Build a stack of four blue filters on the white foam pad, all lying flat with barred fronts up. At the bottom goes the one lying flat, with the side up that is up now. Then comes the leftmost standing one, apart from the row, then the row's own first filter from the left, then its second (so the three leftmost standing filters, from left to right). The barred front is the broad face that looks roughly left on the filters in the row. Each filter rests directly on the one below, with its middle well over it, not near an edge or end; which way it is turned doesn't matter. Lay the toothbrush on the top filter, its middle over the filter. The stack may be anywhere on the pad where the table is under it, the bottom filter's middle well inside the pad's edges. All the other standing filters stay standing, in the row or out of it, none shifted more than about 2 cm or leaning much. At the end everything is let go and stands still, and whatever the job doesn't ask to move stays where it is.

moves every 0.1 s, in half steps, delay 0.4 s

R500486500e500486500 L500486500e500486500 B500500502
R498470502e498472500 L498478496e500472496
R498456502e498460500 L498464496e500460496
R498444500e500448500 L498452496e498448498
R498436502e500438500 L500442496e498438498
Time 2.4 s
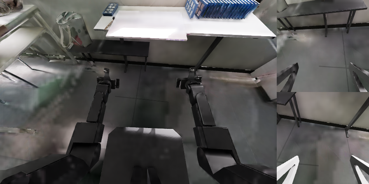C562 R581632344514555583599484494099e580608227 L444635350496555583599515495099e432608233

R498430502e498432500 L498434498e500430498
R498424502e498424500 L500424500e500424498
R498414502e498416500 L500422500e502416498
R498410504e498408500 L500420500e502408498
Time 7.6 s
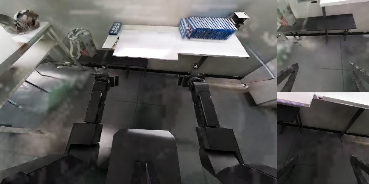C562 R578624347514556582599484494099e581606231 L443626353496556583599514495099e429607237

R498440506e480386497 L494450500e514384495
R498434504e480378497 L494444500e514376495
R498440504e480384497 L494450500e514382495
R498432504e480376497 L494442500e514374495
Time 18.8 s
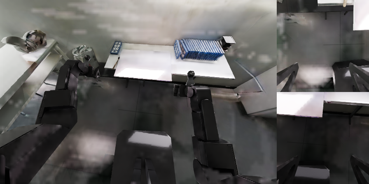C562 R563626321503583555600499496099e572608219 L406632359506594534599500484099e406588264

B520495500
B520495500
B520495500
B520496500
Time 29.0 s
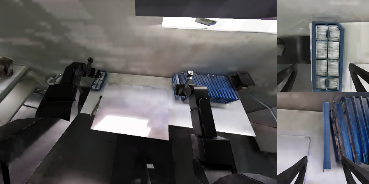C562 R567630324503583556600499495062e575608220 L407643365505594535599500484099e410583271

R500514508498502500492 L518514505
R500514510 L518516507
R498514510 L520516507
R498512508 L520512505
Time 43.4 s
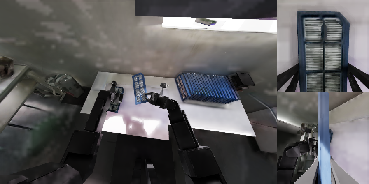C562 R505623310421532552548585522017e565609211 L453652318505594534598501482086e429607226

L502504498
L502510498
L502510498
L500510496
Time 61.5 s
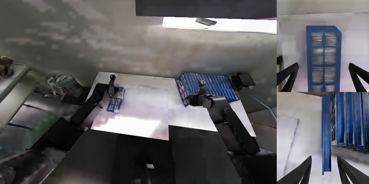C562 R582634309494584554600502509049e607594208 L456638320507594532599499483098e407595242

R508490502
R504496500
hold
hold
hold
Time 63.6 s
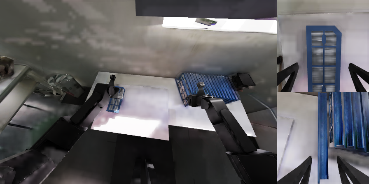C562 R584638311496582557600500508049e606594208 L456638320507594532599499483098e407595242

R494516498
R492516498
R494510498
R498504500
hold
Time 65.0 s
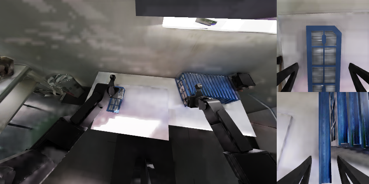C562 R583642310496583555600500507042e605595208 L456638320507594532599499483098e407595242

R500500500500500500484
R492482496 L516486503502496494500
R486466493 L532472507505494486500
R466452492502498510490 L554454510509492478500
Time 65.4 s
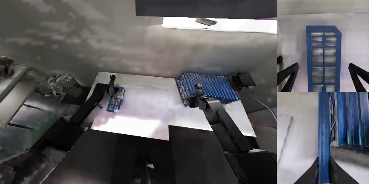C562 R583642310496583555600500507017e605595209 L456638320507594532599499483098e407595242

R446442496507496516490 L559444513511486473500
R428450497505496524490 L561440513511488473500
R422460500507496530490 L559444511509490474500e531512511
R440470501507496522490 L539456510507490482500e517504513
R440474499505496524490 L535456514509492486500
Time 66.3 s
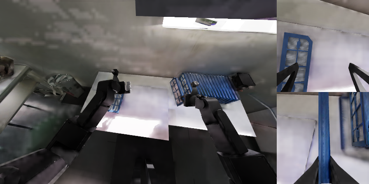C562 R567634309479582554598519509017e599598208 L473624322526587541596473495098e417600242

R438476499505496524490 L537460516507490484500e529506515
R436480495503496524490 L533474515507494488500e525504513
R430478495503496530490 L531484517508496490500
R436482495503496526490 L532494509502496490500
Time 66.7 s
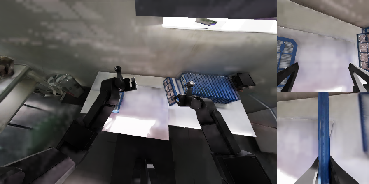C562 R554632309464576554593536511017e593601208 L484617323535581547592461499098e424603243

R438488493503496524490 L524508507
R434486493501496528490 L510522510
R440494491499498526490 L508526508
R440494493499498526490 L506518502
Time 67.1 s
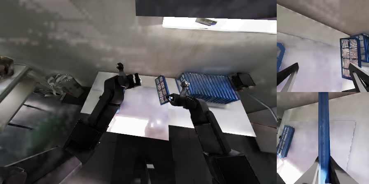C562 R541629309450567555585552514017e587604208 L491612326540575553588452501098e430605244

R434494491499496528490 L502510502
R440494493499496524490 L500508502
R448496492499498522490 L500508502
R456494496501498520490 L500508502
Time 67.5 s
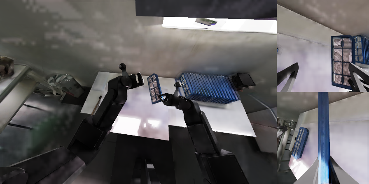C562 R528626309438556555574565518017e580606208 L494613327541574554587450502098e434606244

R458496494499498518490 L500508502
R466496494499498516490 L500504502
R480496495498498510490
R484498497498500508490
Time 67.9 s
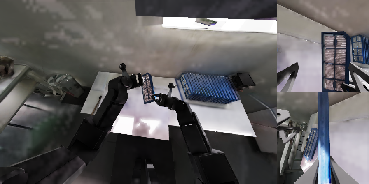C562 R517625308428544554562576520017e574608208 L494614327541574553587450502098e434606244

R482494497498500510490
R480494497498500510490
R482494497500500510490
R484494497500500510490
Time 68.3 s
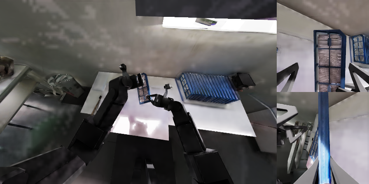C562 R511625308424539553556580521017e571608208 L494615327540575553587451503098e434606244

R484496497498500508490
R486494497500500508490
R492494498
R498498498
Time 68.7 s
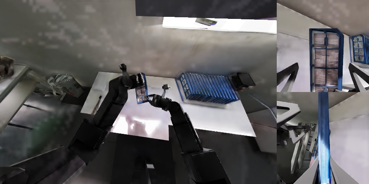C562 R508624308422535552552583521017e569609208 L494615327541575553587451503098e434606244

R500496498
R500494498
R500494498
R500494498
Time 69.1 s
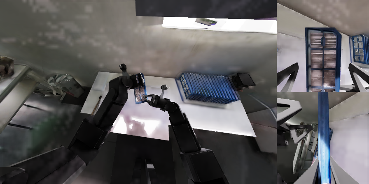C562 R506624308421533552549584521017e567609208 L494615327541575553587451503098e434606244

R500496498
R500496500
hold
R500496498
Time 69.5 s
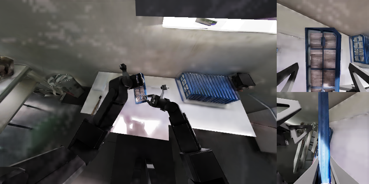C562 R506624308421532552549585521017e567609208 L494615327541575553587451503098e434606244

hold
hold
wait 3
L504510502500502498500
L508520504
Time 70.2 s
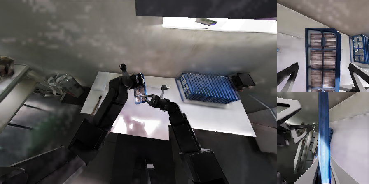C562 R506624307421532552548585521017e567609208 L494615327541575553587451502098e434606244

L504528506498500498500
L506528502
L502524502
L500520500
L502518500
L502518500
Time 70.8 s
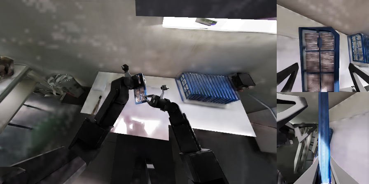C562 R506624307421532552548585521017e567609208 L497617328544573552586449499098e435606244

L502518500
L502520498
R498496500 L498516496
R496494500 L496514496
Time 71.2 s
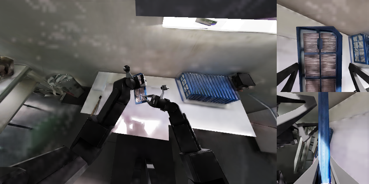C562 R506624307421532552548585520017e567609208 L498620329543573553586449500098e436606244

R496492498 L496512496
R496492498 L496512496
R496492500 L496512496
R496494500 L494512496
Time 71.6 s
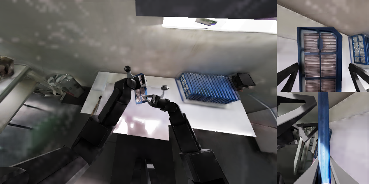C562 R506625308422533553549585519017e567609208 L499621330544573553586449499098e437606244

R496494500 L494512496
R498494498 L496512496
R498496498 L490502492496500504500
R498494500 L481492489494500506500
R498494502 L484490491
R502494506 L490492494
R504496506 L490496496
R504498506 L490498496
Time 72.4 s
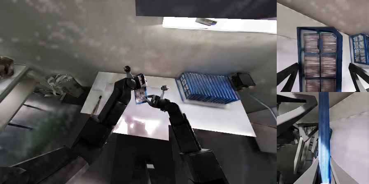C562 R506625307421533552548585520017e567609208 L498621329543574551586449501099e437606245

R504498504 L490500496
R504498504 L488500499
R502500504 L488500499
R504500502 L488502499
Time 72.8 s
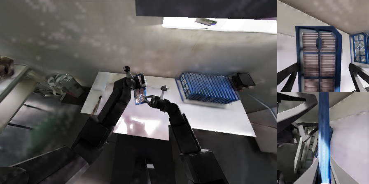C562 R505625306421532552548585520017e567609207 L498620328543575551586449502099e437606245

R504502500 L492500500
R502506500 L496498500
R502506500 L498496502
R502508498
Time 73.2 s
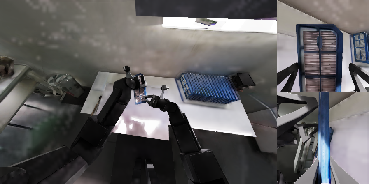C562 R505624307421532552548585521017e567609208 L498620328542575551587450501099e436606245

R502506498
R502506498
R500506498
R500506498
R500504498
hold
L502504502502500498500
L502510502
L504518500498498496500
L506522498496500496500
L506524494494500496500
L506516494494498496500
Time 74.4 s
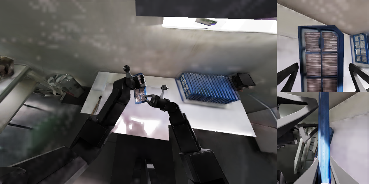C562 R505624307421532552548585521017e567609208 L497620329542574553587451499099e436606245

L504514494494498496500
L506512494
L506512494
L506512494
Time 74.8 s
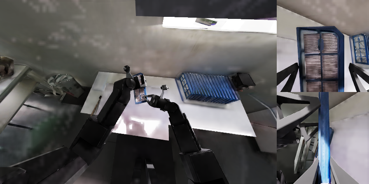C562 R505624307421532552548585521017e567609208 L498621330543573554587450498099e436606244

L504510496
L506504498
L506500498
L508498498
L504498500
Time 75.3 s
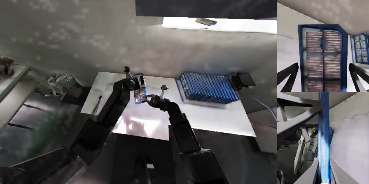C562 R505624307421532552548585521017e567609208 L497622329543574553587450500099e436606244

hold
hold
hold
L500498500500500500473
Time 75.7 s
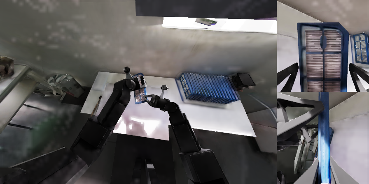C562 R505624307421532552548585521017e567609208 L498622329543574552586449500099e436606243

L500498500500500500473
L502498500500500500485
L500498500500500500487
L502498500500500500487
L500498500502500500487
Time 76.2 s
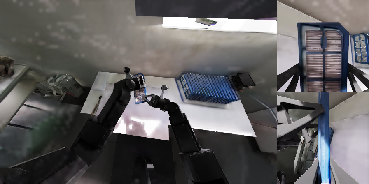C562 R505624307421532552548585521017e567609208 L498622329543574552586449500086e436606243

R500500500500500500528
R500498500500500500528
R500500500500500500523
hold
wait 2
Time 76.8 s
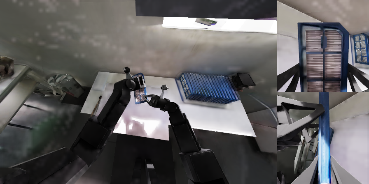C562 R505624307421532552548585521031e567609208 L498623329543574552586449501086e436607243

hold
R514494501498500498500 L486504501500502502490
R528488503 L470510499498502504490
R550480508502502490500 L442522495497502512490
R571478513503502482500 L418530492495506520490
R583482520505502474500 L405532488493508528490
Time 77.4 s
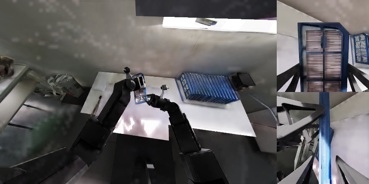C562 R505624307421532552548585521044e568609208 L498623329544573552586449500086e436606243

R583486528505504468500 L407526490493510530490
R557482521507504478500 L434516495497508524490
R557484519507502478500 L436516495497508526490
R569494519503502470500 L431520489495512530490
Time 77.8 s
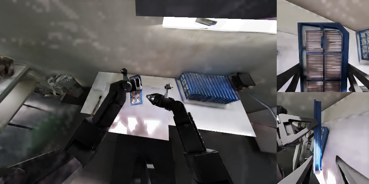C562 R513624308423539551554583517044e571608208 L490626327540578548589455498086e430605242

R565490521503504474500 L432518495497510528490
R563484523505504474500 L426516499497508528490
R567490521503502470500 L426518495495512532490
R559486519505502476500 L432512501497510528490
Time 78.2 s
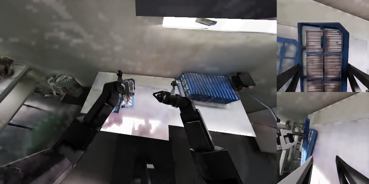C562 R525624311432552552568572516044e578607211 L478631324531585542595469494086e420601242

R561486521505502474500 L438516505497506524490
R567492521503502470500 L446520502497508522490
R559488521503502476500 L452518502499506518490
R561490519503502474500 L454522504501502516490
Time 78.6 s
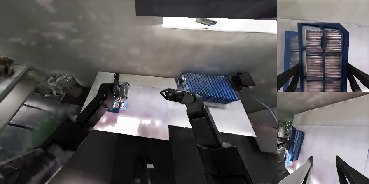C562 R537625315444563554580559514044e584605214 L467635321519591536598485487086e411597243

R569496521501504470500 L466528504501502514490
R559492519501504476500 L470526501499502512490
R559494519501502474500 L474522501498502508490
R567500517499502470500 L478522503500500506490
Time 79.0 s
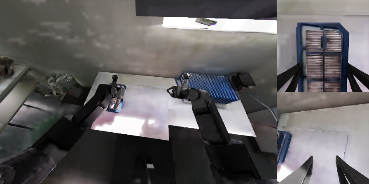C562 R548625318457572555589544512044e590603218 L460639320512593534598494483086e407594244

R561500517499502476500 L480518501498500506490
R565504517499504476500 L484510501498500506490
R571510517497504470500 L486506501
R563508515497504476500 L486508499
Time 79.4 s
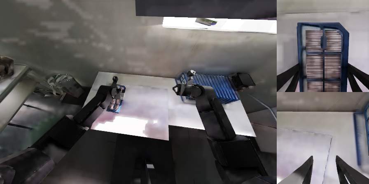C562 R559624322472578556596528510044e595601221 L459643321509593534598497482086e407594244

R559506513499502484500 L486508499
R556510507497502486500 L486506501
R562510507497504484500 L486506499
R552506510499502486500 L486508499
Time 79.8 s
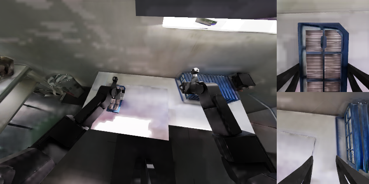C562 R570625325486582556599512507044e600598224 L458644321509594534598497482086e407594244

R542504508500500492500 L488506499
R540504504500502494500 L486506499
R536504504 L488506499
R530502503 L486506499
